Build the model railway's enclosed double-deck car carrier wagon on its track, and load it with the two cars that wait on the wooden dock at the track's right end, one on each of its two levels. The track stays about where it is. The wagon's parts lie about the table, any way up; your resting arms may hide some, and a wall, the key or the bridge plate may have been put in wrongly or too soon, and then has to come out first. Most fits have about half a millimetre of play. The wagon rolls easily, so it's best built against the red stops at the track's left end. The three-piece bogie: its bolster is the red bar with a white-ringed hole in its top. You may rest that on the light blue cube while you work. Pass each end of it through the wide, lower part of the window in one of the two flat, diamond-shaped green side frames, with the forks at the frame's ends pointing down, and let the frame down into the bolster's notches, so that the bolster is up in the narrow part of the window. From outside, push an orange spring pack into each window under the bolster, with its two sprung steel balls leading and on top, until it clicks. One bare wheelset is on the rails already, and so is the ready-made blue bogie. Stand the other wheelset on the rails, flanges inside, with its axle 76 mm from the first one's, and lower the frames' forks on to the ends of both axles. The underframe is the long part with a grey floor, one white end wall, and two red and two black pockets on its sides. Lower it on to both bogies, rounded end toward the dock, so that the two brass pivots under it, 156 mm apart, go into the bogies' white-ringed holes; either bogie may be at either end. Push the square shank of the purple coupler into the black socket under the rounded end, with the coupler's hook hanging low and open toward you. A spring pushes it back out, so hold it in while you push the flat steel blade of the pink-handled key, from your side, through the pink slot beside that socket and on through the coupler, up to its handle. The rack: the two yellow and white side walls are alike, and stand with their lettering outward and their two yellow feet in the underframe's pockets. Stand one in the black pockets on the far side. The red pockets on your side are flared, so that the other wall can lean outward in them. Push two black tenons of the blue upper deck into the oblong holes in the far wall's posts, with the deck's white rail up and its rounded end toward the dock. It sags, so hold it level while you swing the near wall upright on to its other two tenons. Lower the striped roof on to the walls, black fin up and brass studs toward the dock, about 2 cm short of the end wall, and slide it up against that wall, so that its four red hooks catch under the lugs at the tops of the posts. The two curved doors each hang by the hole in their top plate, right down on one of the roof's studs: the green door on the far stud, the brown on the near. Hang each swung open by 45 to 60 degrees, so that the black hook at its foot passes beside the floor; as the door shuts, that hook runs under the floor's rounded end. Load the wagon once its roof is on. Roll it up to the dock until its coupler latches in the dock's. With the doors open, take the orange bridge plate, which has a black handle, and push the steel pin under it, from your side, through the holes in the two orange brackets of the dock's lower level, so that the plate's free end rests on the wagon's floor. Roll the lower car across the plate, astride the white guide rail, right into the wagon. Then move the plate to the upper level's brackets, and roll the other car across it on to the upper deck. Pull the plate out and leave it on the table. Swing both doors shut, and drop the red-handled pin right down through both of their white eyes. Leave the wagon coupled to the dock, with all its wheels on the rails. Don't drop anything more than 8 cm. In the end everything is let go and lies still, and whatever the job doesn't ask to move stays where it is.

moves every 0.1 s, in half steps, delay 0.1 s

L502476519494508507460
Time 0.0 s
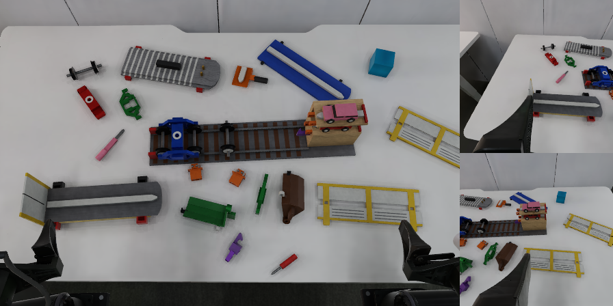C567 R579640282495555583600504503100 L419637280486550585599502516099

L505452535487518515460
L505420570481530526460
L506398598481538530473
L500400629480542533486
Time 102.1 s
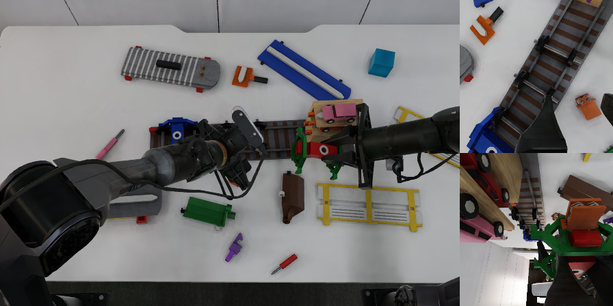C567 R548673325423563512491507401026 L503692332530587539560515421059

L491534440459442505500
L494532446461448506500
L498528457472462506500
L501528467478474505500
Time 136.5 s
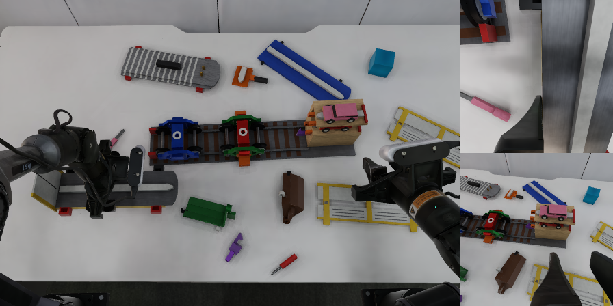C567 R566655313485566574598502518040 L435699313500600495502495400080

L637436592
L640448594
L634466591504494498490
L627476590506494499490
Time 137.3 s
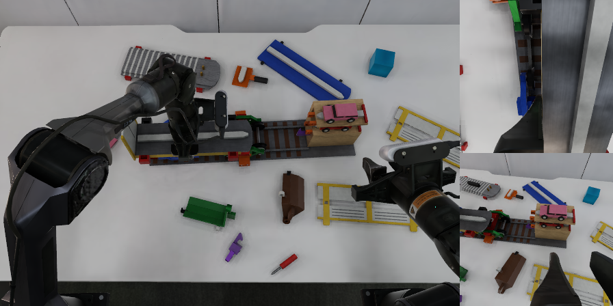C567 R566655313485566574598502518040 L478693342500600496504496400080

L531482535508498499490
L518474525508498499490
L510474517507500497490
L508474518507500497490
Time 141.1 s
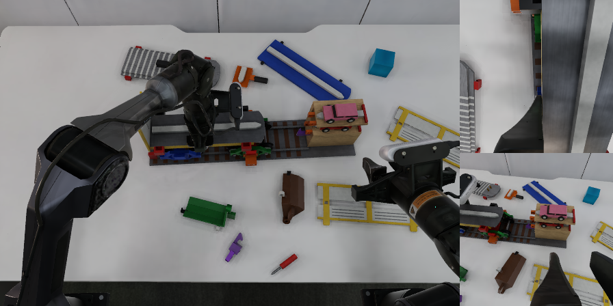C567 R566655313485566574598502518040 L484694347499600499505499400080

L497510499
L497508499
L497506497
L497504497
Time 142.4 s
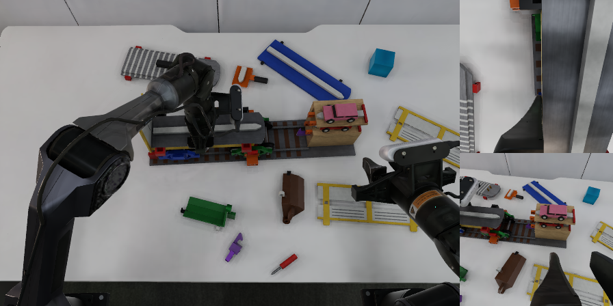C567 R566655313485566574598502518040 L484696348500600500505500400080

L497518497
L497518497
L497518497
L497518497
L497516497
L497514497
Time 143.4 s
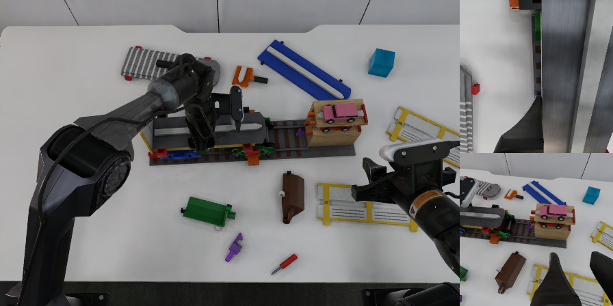C567 R566655313485566574598502518040 L484697348501600500505500400080

hold
hold
L497492499500500496490
L497486499500500491490
L502486499500502489490
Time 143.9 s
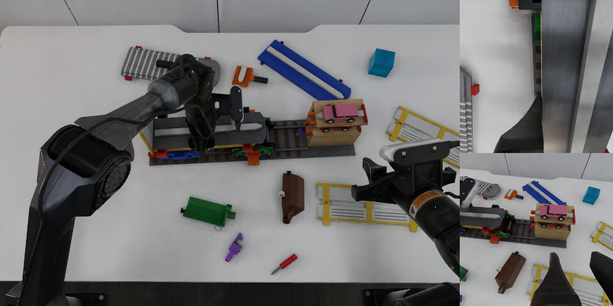C567 R566655313485566574598502518040 L484697348501600500505500400080

L508484499500500489490
L518484501500500489490
L522486499500500491490
L527484501501500493490
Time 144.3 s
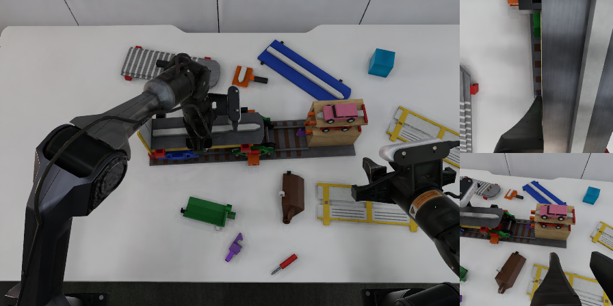C567 R566655313485566574598502518040 L483697347502600499504499400080

L529484502501498493490
L532484503501498493490
L536484502503500492490
L529484502503500492490
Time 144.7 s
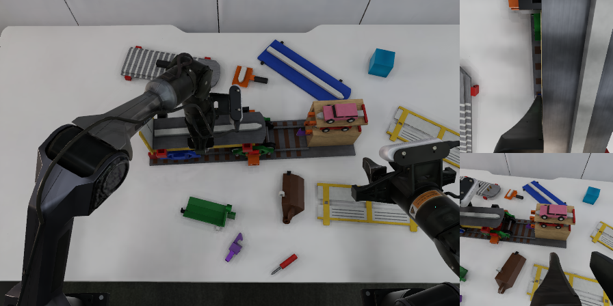C567 R566655313485566574598502518040 L485697347503600499505499400080

L525484502501500493490
L522486501501500493490
L521486502501500493490
L521486502501500493490
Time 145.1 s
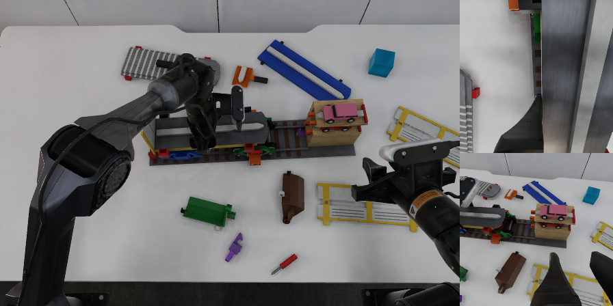C567 R566655313485566574598502518040 L486697347503600499504499400080

L521486502501500493490
L518486501501500493490
L513488501
L509490500
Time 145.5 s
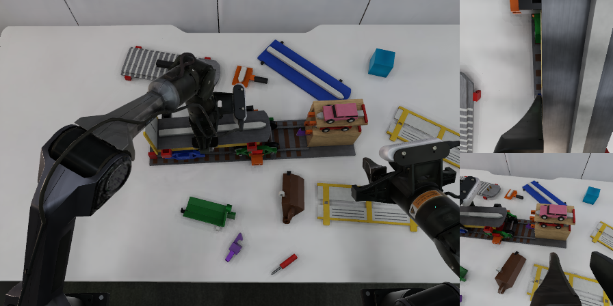C567 R566655313485566574598502518040 L487696348505600499505499400080

L504490500
L500492500
L498492501
L498494501
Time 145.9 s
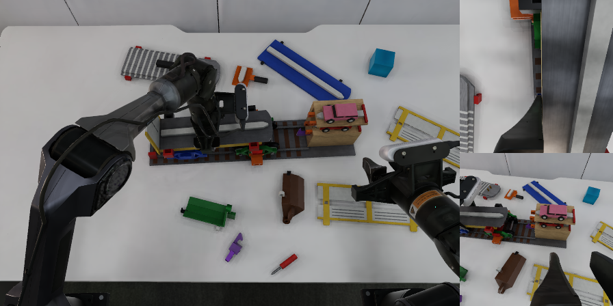C567 R566655313485566574598502518040 L488696348506600500504499400080

L498494501
L498494501
L498494501
L498494501
L498494501
L499494503
L501496502
L501496502
L501496502
L501496502
L501496502
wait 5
L503500501
L506500499
L510500498
L514502498497500499490
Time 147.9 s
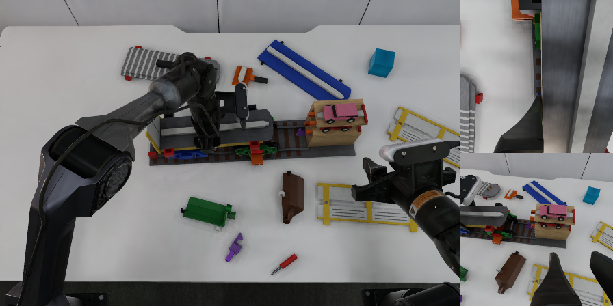C567 R566655313485566574598502518040 L489696348506600500505500400080

L510504498
L505506498
L500512496
L498514495
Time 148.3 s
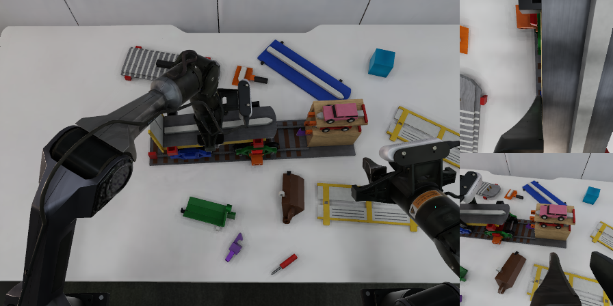C567 R566655313485566574598502518040 L491694348508600501505500400080

L499516492
L497516493
L498514495
L498510496
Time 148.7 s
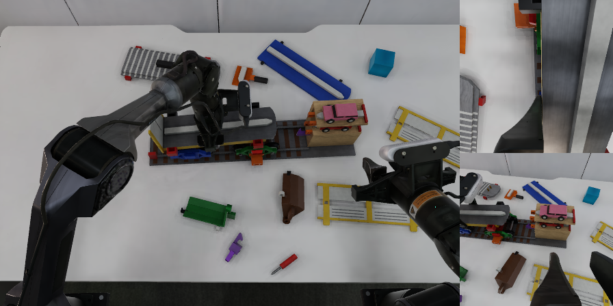C567 R566655313485566574598502518040 L490695348507600500505500400080

L498506496
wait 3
L499504498501500506490
L501508497500500511490
L501512497500500515490
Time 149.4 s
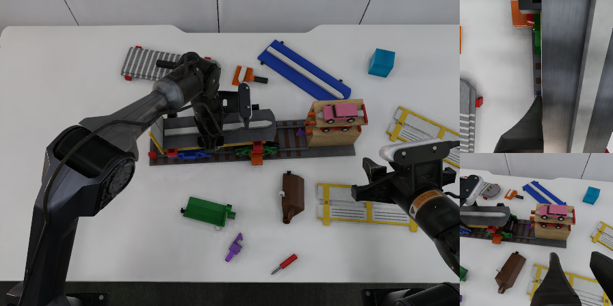C567 R566655313485566574598502518040 L490696348506600499505499400080

L499514498498500516490
L497508499499500512490
L497506497499500507490
L495504498
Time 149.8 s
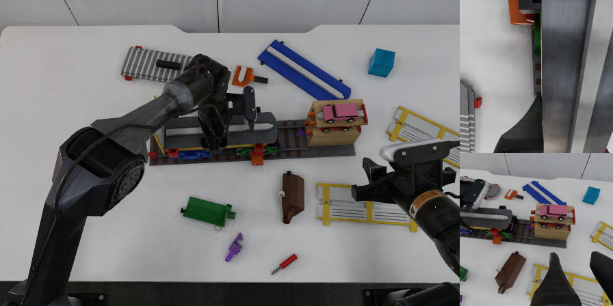C567 R566655313485566574598502518040 L491697348500600499505499400080

L497504497
L497504497
L497502497
L495502498
L497502497
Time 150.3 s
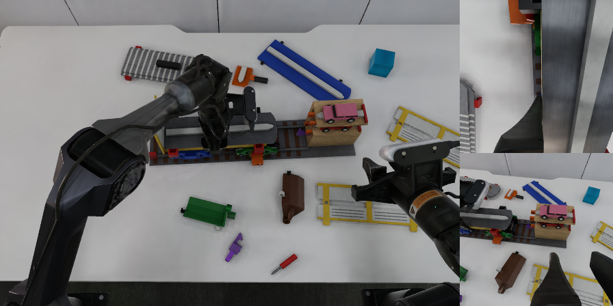C567 R566655313485565574598502518040 L491697348499600500505500400080

L497502499
hold
hold
hold
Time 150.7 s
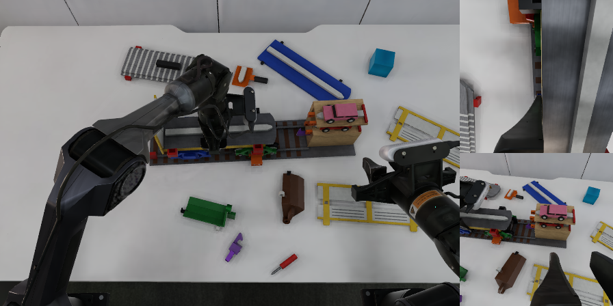C567 R566655313485565574598502518040 L490698348498600499505499400080

L493500499
L488500499
L487502499
L479502498
L476502500
L478502499
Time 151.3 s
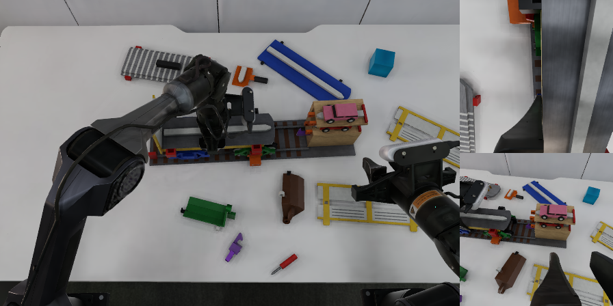C567 R566655313485565574598502518040 L490698348498600499505499400080

L478502499
L476502500
L476502500
L478502499
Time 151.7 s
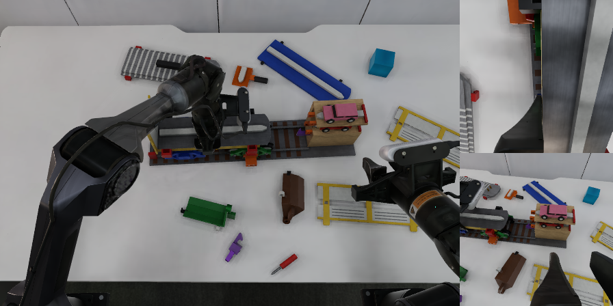C567 R566655313485565574598502518040 L487698347498600499504499400080

L478502501
L478502501
L480504500
L485502500
